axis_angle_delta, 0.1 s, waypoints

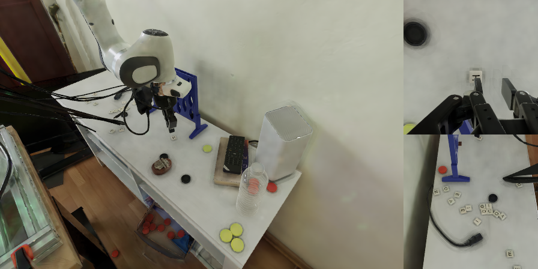R 511 -71 50, 2 1 -100, 38 93 1, 29. Camera 186 -575 569, 50 52 -69, 70 -71 -3

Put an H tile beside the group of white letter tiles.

position: 0.0 -0.8 -1.4; rotation: 0.01 0.98 -0.21 1.4; gripper: 2.8
